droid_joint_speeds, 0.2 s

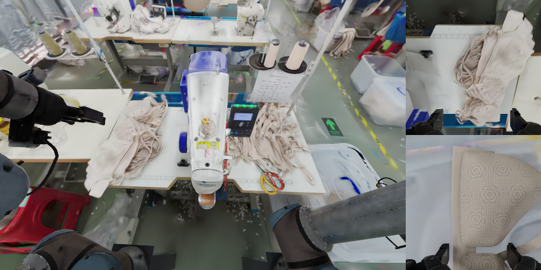R joints 14 -60 129 -158 -90 20, 238 -707 -100, 0 0 -100, 100 -10 0, 78. L joints 72 -126 112 -102 -81 -14, 371 362 408, 47 1 -88, 1 100 1, 88. Camera 77 -1 754, 59 5 -81, 4 -100 -3

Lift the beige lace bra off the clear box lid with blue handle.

[0.00, 0.00, 0.00, 0.01, 0.00, 0.00, 0.11, 0.00, 0.00, 0.00, 0.00, 0.00, 0.00, 0.00]
